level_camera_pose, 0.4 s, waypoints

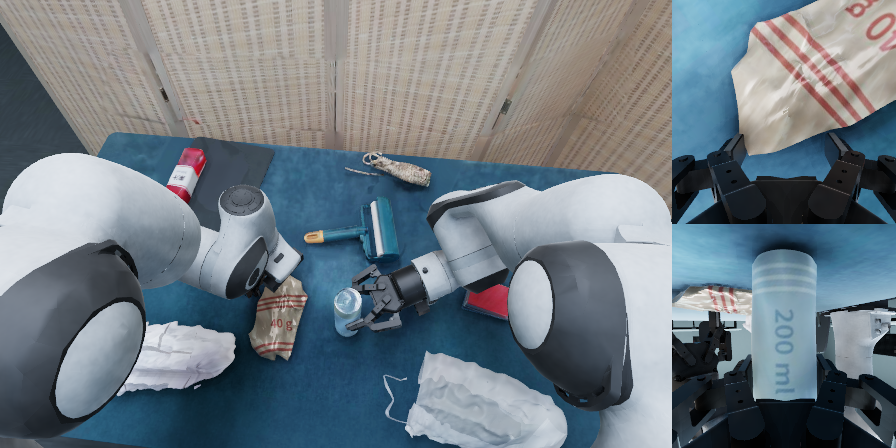R 25 758 256, -92 22 -32, 33 -2 -94, 51. L -158 829 357, -3 100 1, -60 -1 -80, 70. Camera 853, 0 85 52, 100 0 0
R506689314408522468533498406051 L461707339497600501440499420070

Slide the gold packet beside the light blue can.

R506690314407521469531499405011
